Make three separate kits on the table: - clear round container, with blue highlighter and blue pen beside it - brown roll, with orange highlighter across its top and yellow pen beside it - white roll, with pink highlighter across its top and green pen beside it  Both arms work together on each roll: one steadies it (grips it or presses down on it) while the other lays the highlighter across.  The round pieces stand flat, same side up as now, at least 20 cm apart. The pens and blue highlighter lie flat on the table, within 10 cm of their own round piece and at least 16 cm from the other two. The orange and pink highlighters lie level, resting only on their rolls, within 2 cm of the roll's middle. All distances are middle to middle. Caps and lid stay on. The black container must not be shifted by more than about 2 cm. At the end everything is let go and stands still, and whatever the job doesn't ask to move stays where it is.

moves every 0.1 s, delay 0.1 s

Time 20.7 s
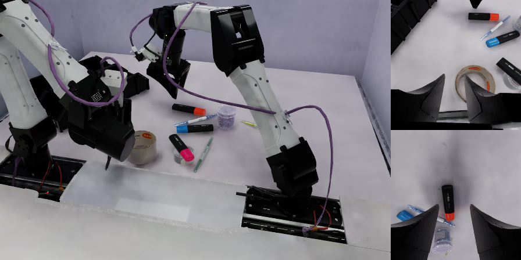C535 R484631486481595523534484593056 L455625432526534591596498473035

R505513491496499497500 L501492503505501498500
R505512492496499497500 L501492503505502498500
R504506495497499498500 L501492503505502498500
R503502498 L501491504505502498500
R504502497 L501491504505502498500
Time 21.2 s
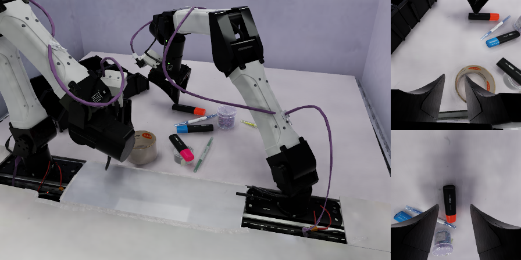C535 R485633485483596521534485593056 L455625432526534591596498473035

R504502497 L501491503505501497500
R504502497 L501491503505501497500
R504502497 L501491504505501497500
R504502497 L501491504505502498500
R504502497 L501491503505502498500
R504502497 L501491504505502498500
R504502497 L501491504505502498500
R504502497 L501491503505502498500
R504502498 L501491503505502498500
R503502498 L501491503505502498500
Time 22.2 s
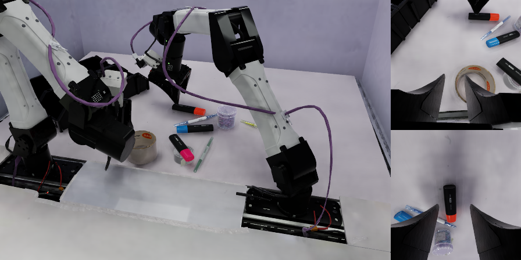C535 R485634484484597520534486593056 L455625432526534591596498473035

L501491503505502498500
L501491504505502498500
L501491504505502498500
L501491503505502498500
L501491503505502497500
L501491503505502497500
R499498501 L501491504505502498500
R499498501 L501491504505502498500
R499499501 L501491503505502497500
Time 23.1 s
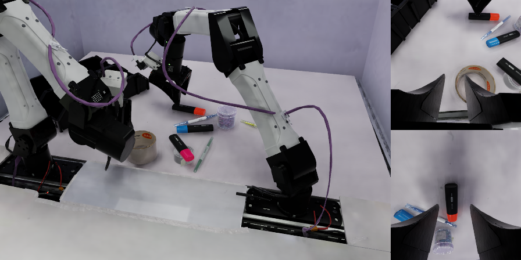C535 R485634484484597519533487593056 L455625432526534591596499473035

L501491503504502497500
L501491503504501497500
R499504501501501501500 L501497504505502497500
R498509500 L501503504505502497500
R497514500502502501500 L501509505505502497500
R497519499501503501500 L503511504505502497500
R497517500502503501500 L504510504505501497500
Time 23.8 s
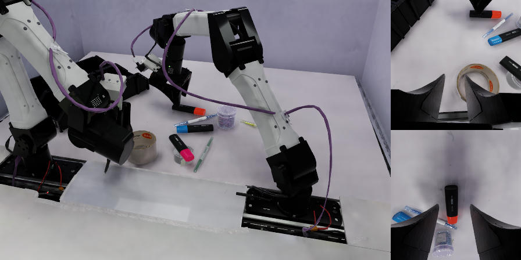C535 R486638483485597518533487594056 L454629432526534591596499473035

R495513502502503502500 L505508503505501497500
R495511501502502502500 L505505503505501497500
R495510500502502502500 L504502503504502496500
R496512499 L502501503504501497465
R497511499 L501500503503501498465
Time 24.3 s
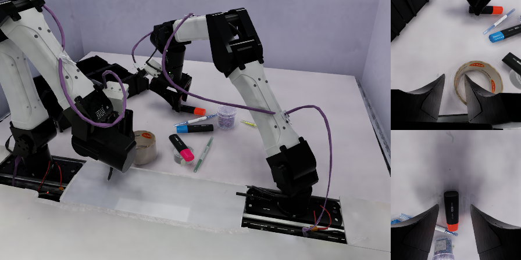C535 R486642484485597520534486593056 L456632432527532591596497473024

R496508500501502501460 L499500503503501499477
R496507499501502501460 L497502502502501501490
R497506498500502501460 L497502502502500501490
R497507498500502501476 L496502502502500501490
R497507497500502501476 L500493501501500499490
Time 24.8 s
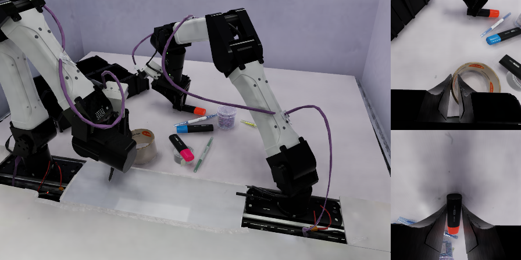C535 R485642484484597521534486593026 L456631432528530591596496472010

R497507497500502501476 L503484500500500497491
R497488498502502502490 L505478497499501496490
R496469499504502503490 L507472494499502495490
R497444498507508507490 L508468494500502495491
R497419498511514511490 L507468496502502497491
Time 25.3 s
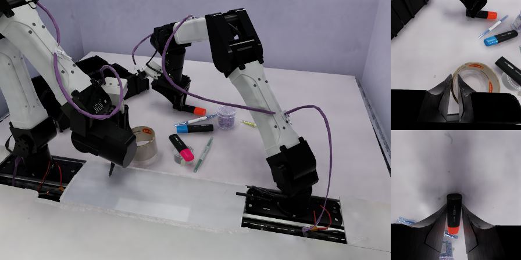C535 R486642484485597520535486593026 L457627431528532590596493473010

R508396497512525513490 L506466497502501500491
R519382497512533514490 L506463498503502501491
R541401485506540512490 L506459500502501501491
R562429472500544509490 L504458503502500500491
R580460464497548509490 L510465501502500501491
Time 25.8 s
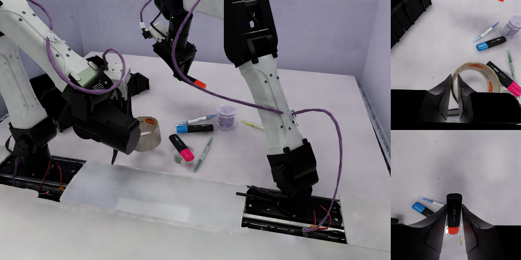C535 R489612483481592535560483578026 L460619430528534590596493473010

R584478463498550510490 L517473499502500503491
R581486465501551510490 L524479498501501503491
R576486471506551511490 L527482498500502504491
R574486474509551511490 L529482497499502502491
R575488474510550510490 L532481496498502501491
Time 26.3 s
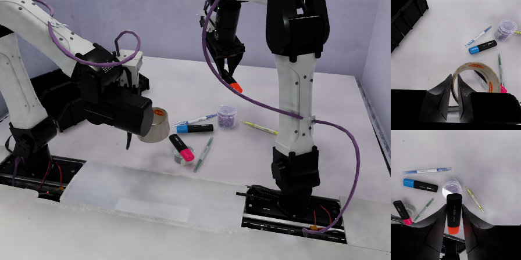C535 R523606468496594535594492532026 L467612429526537589596495474010

R576490474510549509490 L553486494497504500491
R576491473510548507490 L571491495496505500491
R576494469508545505490 L587494498497508498491
R575497464505542504490 L594494500497510497491
R571497469500535504490 L595490504499512495491
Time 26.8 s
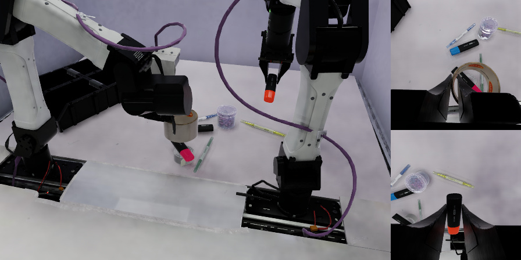C535 R554603456511592538596499473026 L487612428527544586596499471010

R568498474495529505490 L597485508501513493491
R550499480493518505490 L598481515504513491491
R535498486494510505490 L597478520506513491491
R517498491497502503490 L595479527509513490491
R507497494 L593480531512513489491
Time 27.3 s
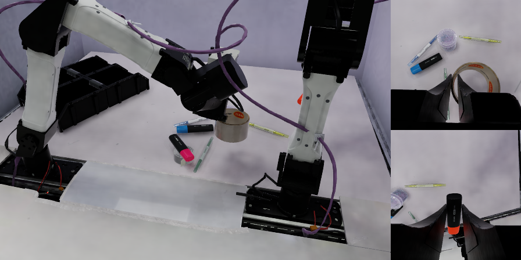C535 R580603447520594526582499442026 L523614435539544580590498457010

R502501497500499500490 L575504530513512490491
R502505500500500499490 L560526527513510492491
R502504501 L538531516509507492491
R502504501 L524528507506504492491
R502504501 L513511501504502491491
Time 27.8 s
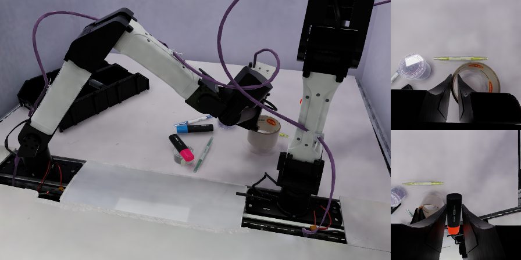C535 R580603446518595526582500443026 L541631445548537579584505446009

R502504501 L512496500503501489491
R502504501 L507496500502500491491
R502504501 L505498500501499493491
R502504500 L503498499501499495491
R501502500 L502498499501499496491
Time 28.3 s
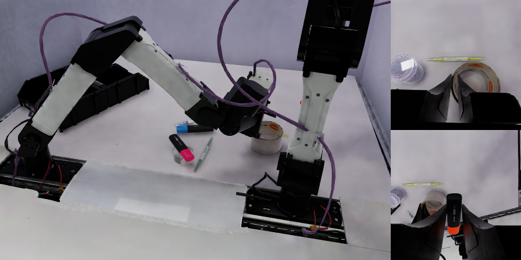C535 R580604447519595526582499443026 L543631445551533579584501445009

L502498499501499496491
L501498499501499496491
L501498499501499496491
L501498499501499497491
L501498499501499497491
